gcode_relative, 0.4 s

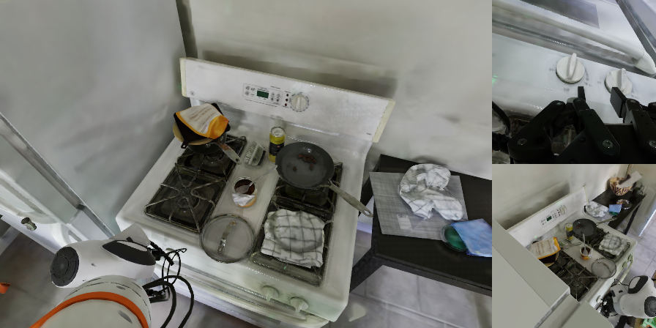R 348 359 12, 43 1 -90, -19 98 -8, 38. Camera 152 -8 816, 59 18 -79, 29 -96 0

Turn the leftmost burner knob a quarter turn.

G91 G1 X-3.9 Y23.6 Z-23.9 A3.1 B-11.1 C-7.2 S37.9
